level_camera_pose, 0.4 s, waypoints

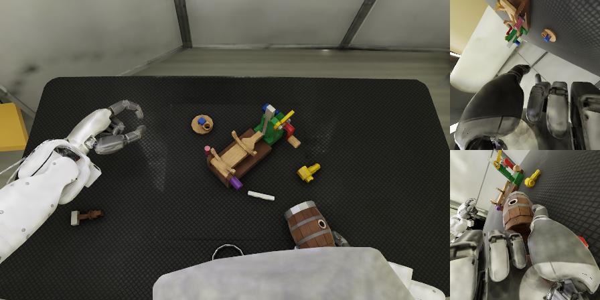R 213 728 112, -34 8 94, 94 0 34, 79, tips -53 -53 202, -50 -145 201, -18 -77 99, 1 -78 93, 19 -85 82. L -197 637 371, 82 49 28, -31 -2 95, 21, tips -45 82 195, -43 111 195, -21 74 101, -1 77 95, 18 83 84. Camera 786, 0 91 42, 100 0 0
R553682278466508594594500534079t500500500i500500500m500500500r500500500l500500500 L451659343582549528469498595021t500500500i500500500m500500500r500500500l500500500

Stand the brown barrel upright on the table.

R553681278466508594594500534035 L451659343582549528469498595024
